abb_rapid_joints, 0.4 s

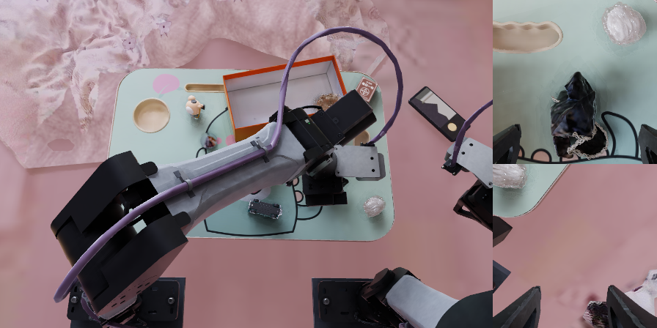R joints -43 80 62 -72 -4 -86, 170 -375 136, 5 5 -100, 68 -74 0, 46. L joints -54 111 80 -38 13 33, 226 -154 85, 2 -41 -91, -100 0 -3, 82. Camera 48 4 714, 30 0 -95, 1 -100 0
T_ROB_R: MoveAbsJ [-43.2,79.6,61.5,-72.1,-4.0,-85.9], vmax, fine, tool0;
T_ROB_R: g_MoveTo 46.4;
T_ROB_L: MoveAbsJ [-54.4,111.5,80.5,-37.9,12.9,32.9], vmax, fine, tool0;
T_ROB_L: g_MoveTo 81.7;

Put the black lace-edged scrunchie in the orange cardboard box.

T_ROB_R: MoveAbsJ [-43.2,79.6,61.5,-72.3,-4.0,-85.9], vmax, fine, tool0;
T_ROB_R: g_MoveTo 47.2;
T_ROB_L: MoveAbsJ [-54.3,112.8,78.4,-34.8,12.7,32.0], vmax, fine, tool0;
T_ROB_L: g_MoveTo 82.0;
